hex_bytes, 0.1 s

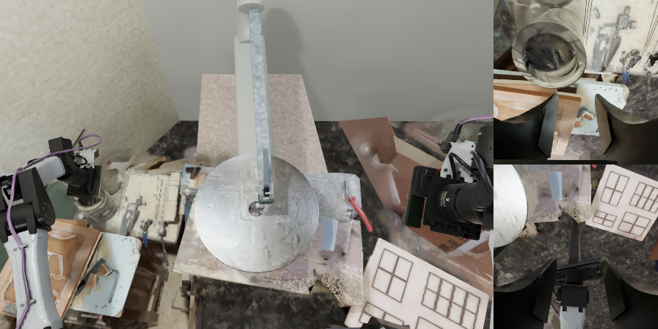R 325 569 172, 8 93 36, 98 0 -22, 58. L -521 1037 403, 0 98 20, 100 0 -2, 46. Camera 1184, 1 89 45, 100 -1 0

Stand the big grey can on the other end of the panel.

8008008008008008005557FC8068148008008007AE
